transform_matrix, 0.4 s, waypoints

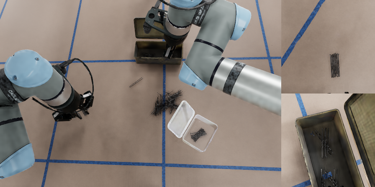R 604 -31 51, 14 10 -98, 92 -37 9, 16. L 357 268 64, 0 0 -100, 58 -82 0, 25. Camera 160 -4 706, 38 11 -92, 3 -99 -10
right matrix: 0.356 0.924 0.140 0.604 0.923 -0.372 0.104 -0.031 0.148 0.092 -0.985 0.051; gripper: 0.016
left matrix: 0.816 0.579 -0.001 0.357 0.579 -0.816 0.002 0.268 0.001 -0.002 -1.000 0.064; gripper: 0.025

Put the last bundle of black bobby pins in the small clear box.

right matrix: 0.174 0.979 0.109 0.605 0.978 -0.185 0.095 -0.043 0.113 0.090 -0.989 0.121
left matrix: 0.815 0.580 -0.001 0.389 0.580 -0.815 0.002 0.291 0.001 -0.003 -1.000 0.030; gripper: 0.026
